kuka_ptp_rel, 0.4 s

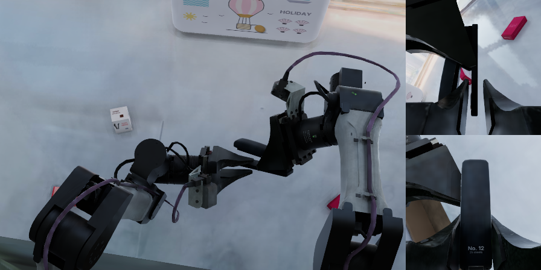R joints 0 135 121 -79 -51 -40, 422 -112 115, -3 77 -63, 62 -48 -62, 33. L joints -20 130 57 78 64 35, 408 -74 102, 9 -99 5, -76 -10 -65, 19. Camera 47 -45 1033, 41 7 -91, 16 -99 0

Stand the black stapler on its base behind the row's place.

R: PTP_REL {A1 0.00, A2 -0.16, A3 -0.39, A4 0.21, A5 -0.01, A6 -0.01}
R: GRIP(0.0)
L: PTP_REL {A1 2.21, A2 -2.32, A3 -4.04, A4 -0.01, A5 -0.15, A6 -0.05}
L: GRIP(18.8)
